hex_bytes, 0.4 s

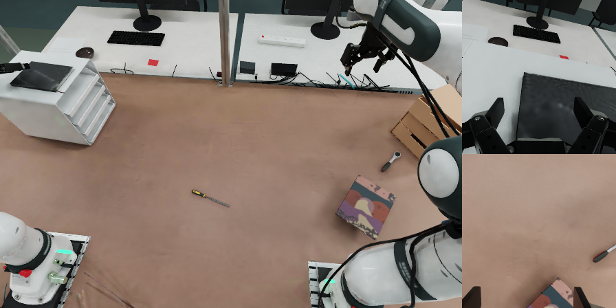R 406 528 636, 6 100 -2, 99 -6 10, 88. L -858 666 847, 30 53 79, 95 -26 -19, 87. Camera 989, 0 84 54, 100 0 0

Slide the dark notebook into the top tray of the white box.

8008008008008008000007977DB841800800800007
